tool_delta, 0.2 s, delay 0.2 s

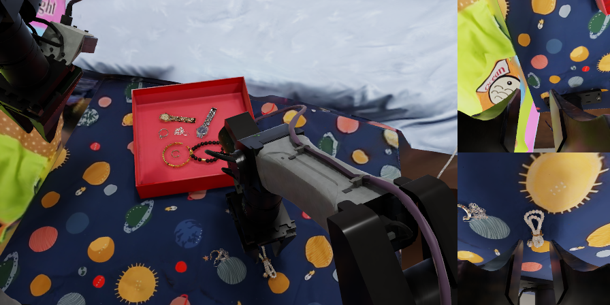R 59 676 251, -1 100 0, 95 1 31, 32. L -286 506 381, 0 99 12, 89 6 -44, 35. Camera 708, 0 83 55, 100 0 0

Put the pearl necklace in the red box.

R499500522500500500501 L500500500500500500501
